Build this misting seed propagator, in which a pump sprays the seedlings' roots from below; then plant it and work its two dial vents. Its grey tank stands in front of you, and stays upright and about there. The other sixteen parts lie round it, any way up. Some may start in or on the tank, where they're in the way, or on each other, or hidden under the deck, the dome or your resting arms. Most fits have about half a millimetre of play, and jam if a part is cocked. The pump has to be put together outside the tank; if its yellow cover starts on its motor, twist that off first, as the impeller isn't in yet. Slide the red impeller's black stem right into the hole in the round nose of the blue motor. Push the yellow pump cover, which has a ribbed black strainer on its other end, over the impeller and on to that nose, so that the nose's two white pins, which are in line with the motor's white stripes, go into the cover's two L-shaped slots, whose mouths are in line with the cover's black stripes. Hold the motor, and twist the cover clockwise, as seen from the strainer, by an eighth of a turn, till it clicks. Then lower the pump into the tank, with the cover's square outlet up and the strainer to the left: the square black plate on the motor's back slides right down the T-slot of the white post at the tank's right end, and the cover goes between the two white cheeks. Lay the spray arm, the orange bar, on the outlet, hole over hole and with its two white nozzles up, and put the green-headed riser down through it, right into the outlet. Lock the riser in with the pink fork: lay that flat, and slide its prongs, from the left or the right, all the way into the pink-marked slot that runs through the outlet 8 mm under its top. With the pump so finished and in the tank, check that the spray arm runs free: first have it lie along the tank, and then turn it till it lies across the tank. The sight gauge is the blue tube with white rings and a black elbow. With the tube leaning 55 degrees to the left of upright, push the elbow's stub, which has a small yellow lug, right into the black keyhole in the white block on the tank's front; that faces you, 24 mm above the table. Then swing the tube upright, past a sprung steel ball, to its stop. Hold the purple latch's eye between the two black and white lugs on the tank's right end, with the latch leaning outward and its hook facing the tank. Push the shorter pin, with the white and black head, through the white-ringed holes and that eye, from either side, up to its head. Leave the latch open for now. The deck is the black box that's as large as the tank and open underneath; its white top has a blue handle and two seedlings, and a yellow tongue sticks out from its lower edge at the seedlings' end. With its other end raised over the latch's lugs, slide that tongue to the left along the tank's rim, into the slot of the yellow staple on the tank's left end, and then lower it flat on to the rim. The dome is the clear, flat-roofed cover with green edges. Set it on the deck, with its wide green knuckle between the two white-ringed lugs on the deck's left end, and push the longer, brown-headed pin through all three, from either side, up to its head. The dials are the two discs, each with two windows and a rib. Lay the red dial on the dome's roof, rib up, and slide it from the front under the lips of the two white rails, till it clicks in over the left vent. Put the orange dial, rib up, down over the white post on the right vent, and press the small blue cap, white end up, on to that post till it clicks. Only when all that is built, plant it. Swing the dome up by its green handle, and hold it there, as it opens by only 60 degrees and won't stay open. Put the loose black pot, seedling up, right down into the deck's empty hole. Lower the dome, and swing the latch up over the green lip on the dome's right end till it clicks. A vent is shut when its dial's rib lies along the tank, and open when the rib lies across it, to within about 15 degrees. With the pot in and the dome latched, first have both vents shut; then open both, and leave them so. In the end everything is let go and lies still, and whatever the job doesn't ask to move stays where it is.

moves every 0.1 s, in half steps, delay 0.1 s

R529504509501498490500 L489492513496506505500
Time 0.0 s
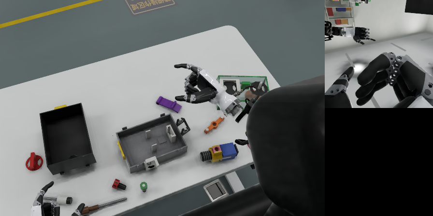C556 R511672389415448491495491600092e619672334 L441697319558484580419502559091e448656211

R557506518500496479500 L477482526493512510500
R574508526502498473500 L468472534491514514500
R546504515503498484500 L481482521493510510500
R546504515501498484500 L481482521494510511500
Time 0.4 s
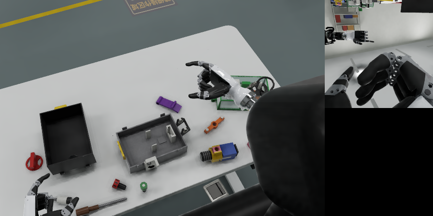C556 R522673392409460489492491599092e628664334 L437694324565493576424500565091e443652215

R560506517500496479500 L476480528493512510500
R574506526502498473500 L469472536491514514500
R545504517501498484500 L480480523494508511500
R546502515503498484500 L480480523495508509500
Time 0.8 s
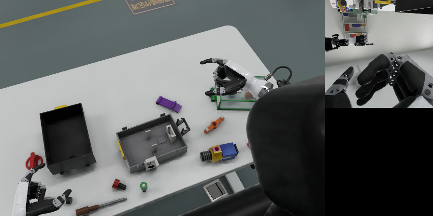C556 R532674396405473486488493599092e635655333 L433691329570501571429499570091e437648219

R559506519502496480500 L476482528491512510500
R575506528502498475500 L467472536491514514500
R546502519501500484500 L479478525496510511500
R546502519503498484500 L479478525496510511500
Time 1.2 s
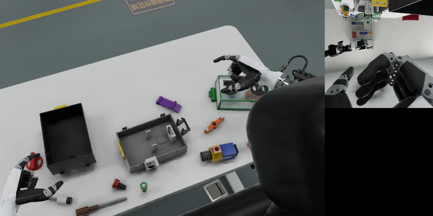C556 R543676399402486484485494599092e639647332 L428688334575510565435499576091e433645224

R559508519500496479500 L476480528490512511500
R575508528502498473500 L467468536491512514500
R547504517501498484500 L479476525497508510500
R545502517503498484500 L479476525497508510500
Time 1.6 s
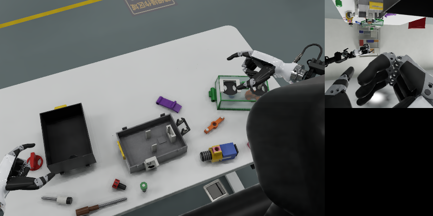C556 R554677403402500481481495598092e642641332 L424684339579519558441499581091e430644231

R558506517503496478500 L476480528492512512500
R569506527502498475500 L469468536494512513500
R546502519500500485500 L480474529498508508500
R537502514502500488500 L493484517
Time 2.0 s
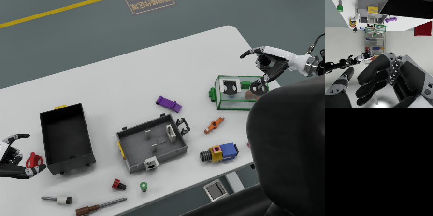C556 R565678406403513479479497598092e642637331 L420681343582527551447500585091e427643236

R537504510502498488500 L500494506
R536502514502500488500 L500500500
R528502511501500490500
R523502507501500492500
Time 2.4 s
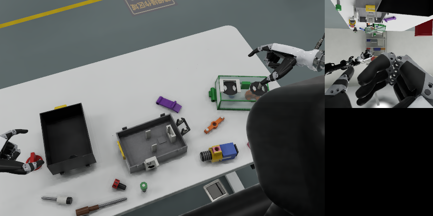C556 R570679408405521478478498597092e643635331 L420681344582527551447500585091e427643238

R519502506500498494500
R515502505
R513500506499500496500
R511502504
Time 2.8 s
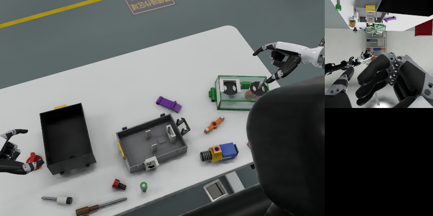C556 R574679409406525477476499597092e643634332 L420681344582527551447500585091e427643238

R511502506501500496500
R513502504502500494500
R508500502
R506500502
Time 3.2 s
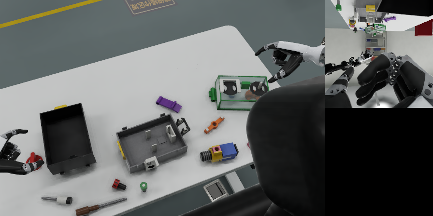C556 R576679409406527477476499597092e642634332 L420681344582527551447500585091e427643238

hold
hold
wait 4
R489520482503498490500
R476542463506494481500
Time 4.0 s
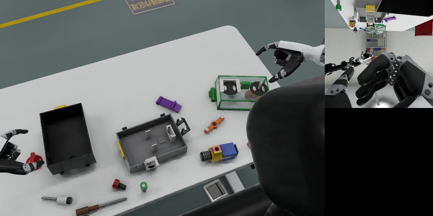C556 R576680409407529478477499597092e643634332 L420681344582527551447500585091e427643238

R470552450505492477500
R481532469502496486500
R481530469504496487466
R476542463509494480466
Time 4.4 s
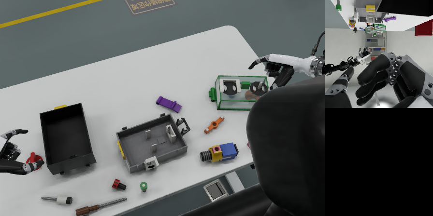C556 R572689402413543477473498596074e644632330 L420681344582527551447500585091e427643238

R468552450507492477486
R481530469504496487500
R477530467504494487500
R474542462507494479500
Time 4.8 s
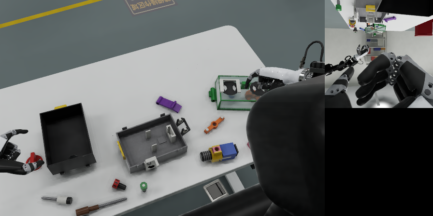C556 R568696395420555476470498595057e644633330 L420681344582527551447500585091e427643238

R464550448507492479500
R476528469504496489500
R475530467504496489500
R474542462506494481500
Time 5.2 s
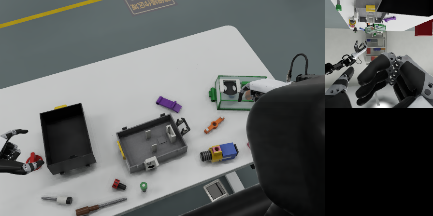C556 R564705389430568477466497594057e642636331 L420681344582527551447500585091e427643238

R463550446507492479500
R475530467504496489500
R471528465501494490500
R474540462506494481500
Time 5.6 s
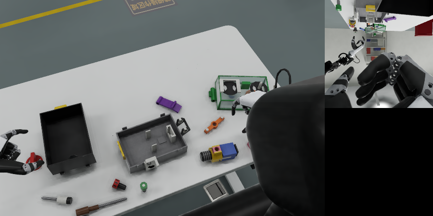C556 R560712382439576477463498593057e640641334 L420681344582527551447500585091e427643238

R463546450506492481500
R472530464504494489500
R476524471503496490500
R485524476503496490500
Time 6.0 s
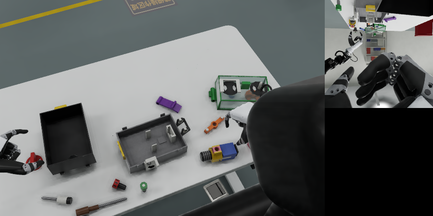C556 R555720375450584479458498591057e634654333 L420681344582527551447500585091e427643238

R486516479500502494500
R488516477497506495500e457636404
R485518476499504497500
R484516478499500497500
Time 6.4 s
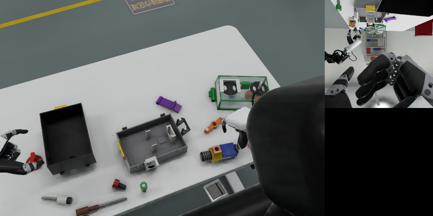C556 R553724372456588480458500591057e629673321 L420681344582527551447500585091e427643238

R487510483501498498500
R489508488501498496500
R491510489e480524479
R491510489501500498500
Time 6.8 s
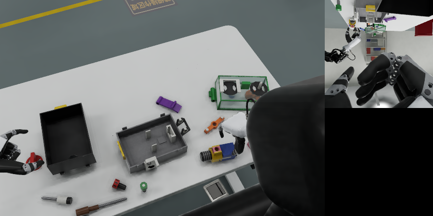C556 R552725370459589480457500590057e625678318 L420681344582527551447500585091e427643238

R494512487501500496500
R494506492
R496502494e490510491
R500500500
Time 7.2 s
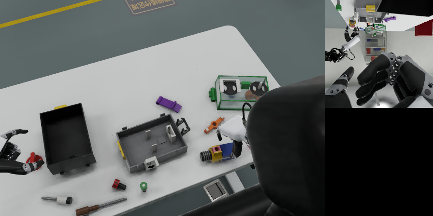C556 R551727368461590481456500590057e623681315 L420681344582527551447500585091e427643238

hold
hold
hold
R500514500
R500524500
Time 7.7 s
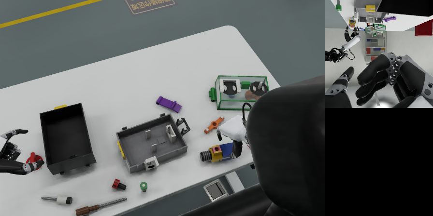C556 R550728368460590481457500590057e622681314 L420681344582527551447500585091e427643238

R501526498
R501520498e494508487
R501516498e494508486
R499516496
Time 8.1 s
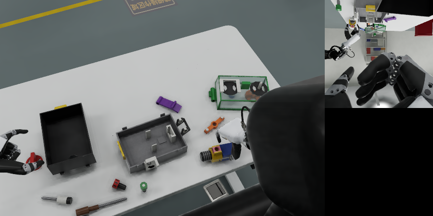C556 R551732368461590481456500590057e622682313 L420681344582527551447500585091e427643238

R500514500
R498514499
R498510499500500500460
R499506497500500500460
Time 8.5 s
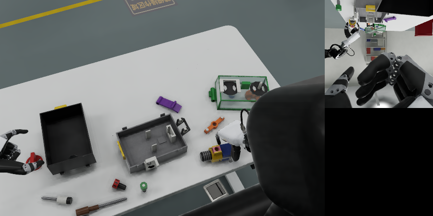C556 R551735368461590481457500590040e622682312 L420681344582527551447500585091e427643238

R499502497499500502464
R499502497499500502464
R499502497498500499464
hold
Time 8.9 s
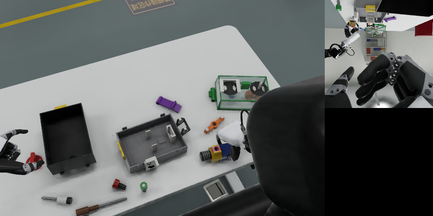C556 R551735368460590481457500590040e622682312 L420681344582527551447500585091e427643238

hold
hold
hold
R492472498499498504490 L527506507506506502500
R486442498498496508490 L553510513511512504500
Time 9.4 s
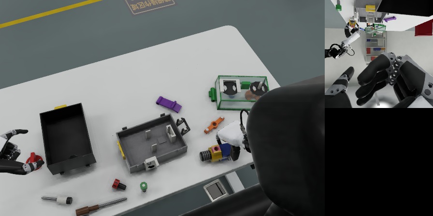C556 R550734367460589479456502590040e622682313 L421681344582528550448498586091e427644238

R484420505503494509490 L569514514515514505500
R465436505500492513490 L567514513515514505460
R442452502494490517490 L570516512514514502460
R433458499491488520490 L567514515516514503475
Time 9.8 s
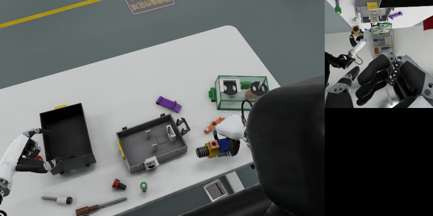C556 R543722366454584473451501587040e620682315 L434684347586526544458487590051e429648238

R461472504496492513490 L541508509510508501495
R461474504496492511490 L541508509510508501500
R446470499493490517490 L553510513513510504500
R433462499491488520490 L569512514514514502500
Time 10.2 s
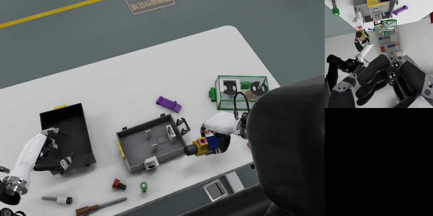C556 R535718365448578466445500584040e616683319 L442686349588525541463480591046e430652239

R459476504496494511490 L543504510510508501500
R459474504496494511490e491488535 L542504512510508501500
R446470497491490516490e488482542 L555508513514512502500
R438464503492488518490 L566510517516514503500
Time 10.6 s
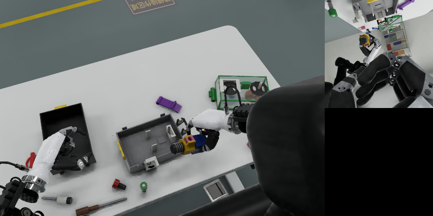C556 R522712364442568456439499579040e612682325 L454689351590524535472471592046e433658242

R461476504496494511490 L538502512510508501500
R458474501496492511490 L540502513510508501500
R444470497493490517490e485478541 L550508514513510504500
R438464497492488518490e483472545 L562508516516512503500
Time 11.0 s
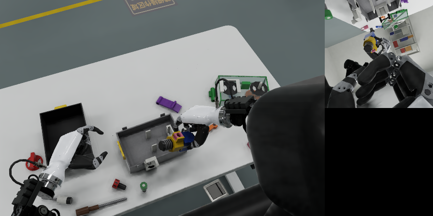C556 R512707363438559448434497575040e608680330 L464691353592524531480463591046e435662245

R465478505497492510490 L540502513512508502500
R467480504497494510490 L532502510508506501500
R465480499494494511490 L530504510508506502500
R467480498495494509490e488484524 L530502510508506502500
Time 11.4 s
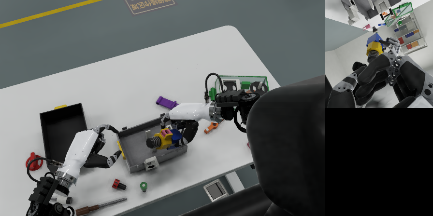C556 R505703363437552442430496571040e606677336 L472693354593524527485457589046e438666248

R473484500498496508490e495480523 L524500510508504501500
R482486505500498506490 L521500507506504500500
R484488503501498504490 L517502506
R485490501499498504490 L511498506504502501500
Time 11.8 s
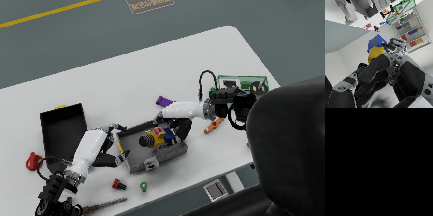C556 R501701362437548439429494570040e604675339 L476694355594523525488453588046e439668250

R485490500 L509500505504502501500
R487490500499498504490 L510500503504502501500
R487490500e498488512 L511500504504502501500
R489490501501498504490e498488512 L511498506
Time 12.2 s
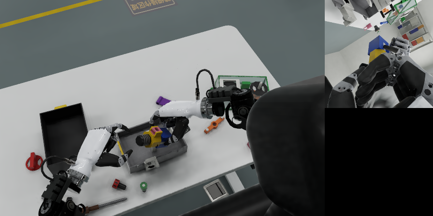C556 R498700361436545437428494569040e602674340 L478694356594523525489451587046e440669251

R494494504 L507498504
R496496505 L501498503
R499496504
R497494501
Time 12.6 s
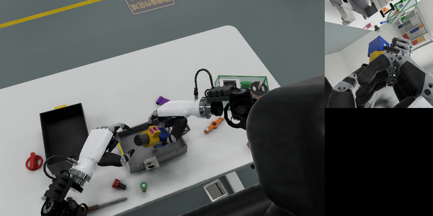C556 R497700362436545437428493569040e602673341 L479694356594523524490451587046e441669252

R497494501
R499496502
R497496501
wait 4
L513494498501502503500
L522490497
L523488495
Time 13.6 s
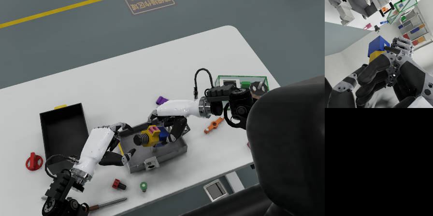C556 R497699362436545438428493569040e602673341 L480693356594524524491450586046e441669252

L516494495
L514496496
L508498496
L508498496
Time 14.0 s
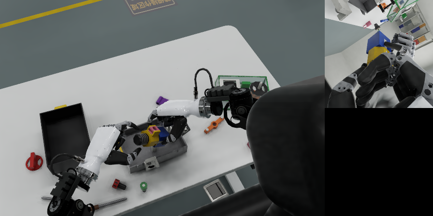C556 R497699362436545438428493569040e602673341 L484691356594524524491450586046e441669251

L508498496
L509498497501500503500
L509498497
L508498496500500500460
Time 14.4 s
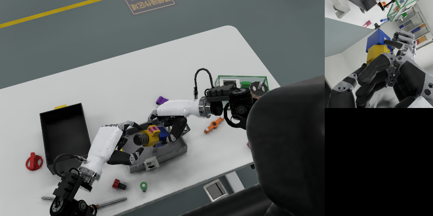C556 R497699362436545438428493569040e602673341 L486690356594525524491449586046e441669251

L505500497500500500460
L501502498498500499476
L501502498498500499476
L501502498500500500476
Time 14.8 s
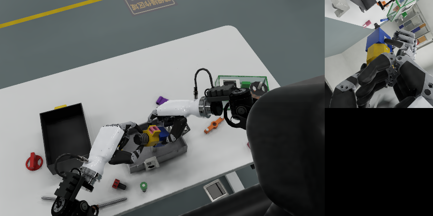C556 R497699362436545438428493569040e602673341 L486690356594525524491449586028e441669250

hold
hold
hold
L501500498490492493490
L501500498481482488490
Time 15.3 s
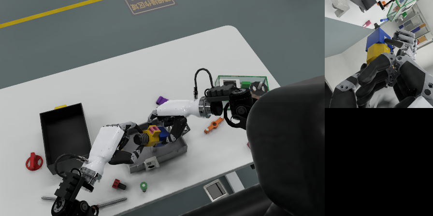C556 R497699362436545438428493569040e602673341 L486690356594524526488452587028e441670249

L501502498478478484490
L501502496476476484490
L501502496474476483490
L501500498475476481490
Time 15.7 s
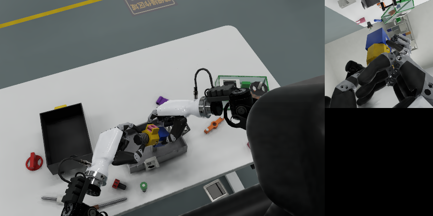C556 R497699362436545438428493569040e602673341 L486690355591519538469470590028e442671245

L503500499476476482490
L503500499476476484490
L503500499474478483490
L503500499475478481490
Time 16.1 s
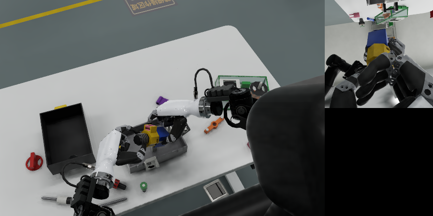C556 R497699362436545438428493569040e602673341 L486690355585516550451491587029e445673244

L502500501478478483490
L502500501478478484490
L502500501483484488490
L504498501490488493490
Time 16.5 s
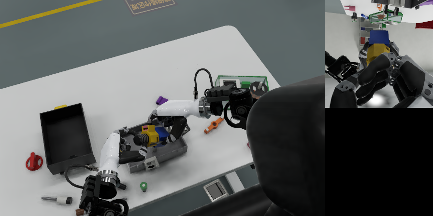C556 R497699362436545437428493569040e602673341 L486690355579516559439509579029e447675246

L502500501499498497490
L502500501506506502490e485490500
L500500500503506503490e485488500
hold
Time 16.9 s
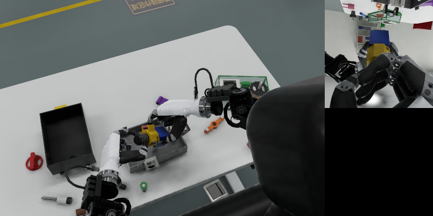C556 R497699362436545438428493569040e602673341 L486690355579515559439508579029e447675246

hold
hold
hold
L499498497
L495494496
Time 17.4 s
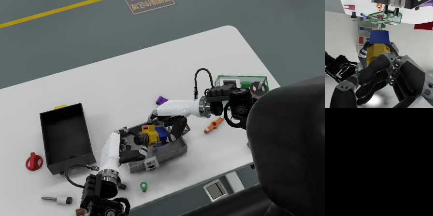C556 R497699362436545438428493569040e602673341 L486690355579516559440508579029e446674247

L493492496
L495494496
L493494496
L493492496502500501490
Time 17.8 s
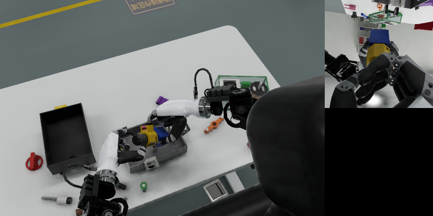C556 R497699362436545437427492568040e602673341 L485689354579516559440508579029e445673246

L492492493e482482496
L493492496e480482498
L490492497
L490490497
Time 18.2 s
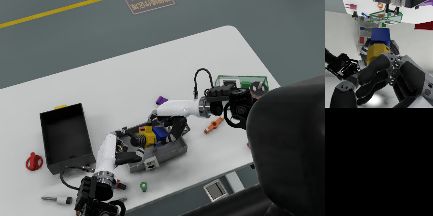C556 R497699362436545438428493569040e602673341 L484688353580516558440508580029e443671245

L490488497
L492492498
L492492498e484484499
L490492497e482480498
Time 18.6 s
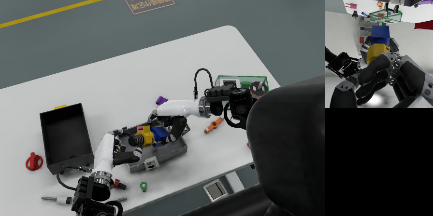C556 R497699362436545438428493569040e602673341 L483687352580516558440509579029e441669244

L486486498504500501490
L490488499
L490492497
L490492497
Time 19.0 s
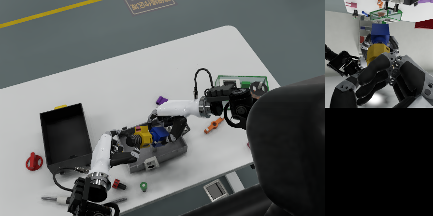C556 R497699362436545438428493569040e602673341 L482686352580515558440508580029e439666244

L490492497e482478498
L492494498e480476502
L491490501
L495492503
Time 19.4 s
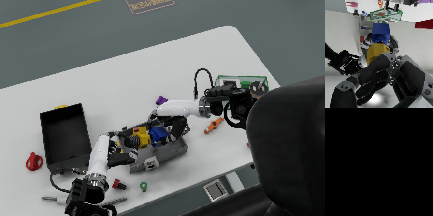C556 R497699362436545438428493569040e602673341 L480685351580515558440508580029e437664243

L499496502
L499496502
L497496503
L499496502
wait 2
